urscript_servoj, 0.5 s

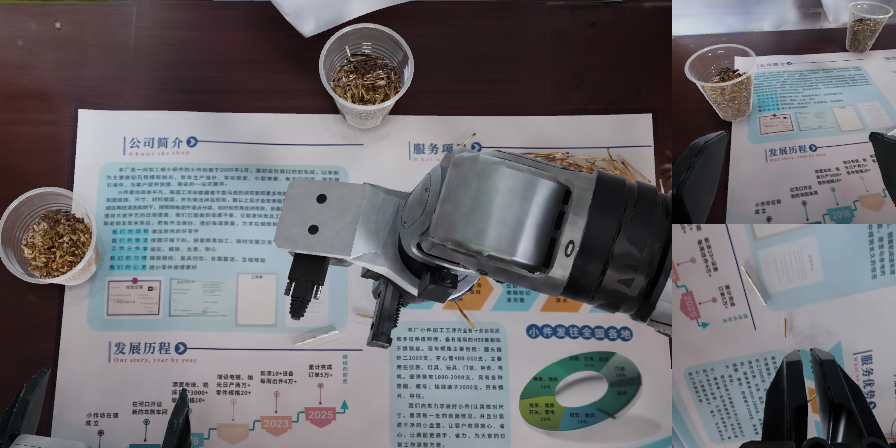R joints -72 -34 67 -6 55 76 19, 238 -35 42, -2 21 -98, 98 -20 -7, 6. L joints 53 14 -9 -41 -4 -1 -4, 158 138 82, 92 -15 -35, -16 -99 1, 81. Camera 77 -2 742, 28 0 -96, 1 -100 0
servoj([-1.2641, -0.5986, 1.1685, -0.1051, 0.9648, 1.3333, 0.3312]) # right
rq_move(235) # right
servoj([0.9262, 0.2366, -0.1655, -0.7222, -0.0643, -0.0147, -0.0776]) # left
rq_move(0) # left

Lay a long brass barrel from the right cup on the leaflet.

servoj([-1.5338, -1.0076, 1.3956, -0.1862, 0.8878, 1.2614, 0.7776]) # right
rq_move(230) # right
